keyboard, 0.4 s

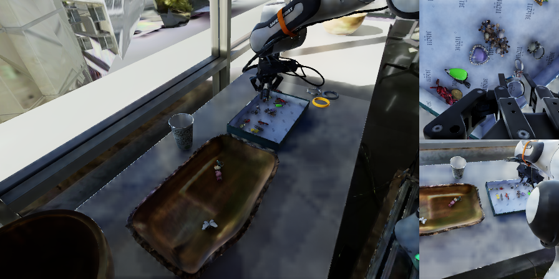R 214 500 851, 2 100 0, -100 2 -7, 24. Camera 574, -3 66 75, 100 4 0

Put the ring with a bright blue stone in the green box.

> d5 f4 w12 x24
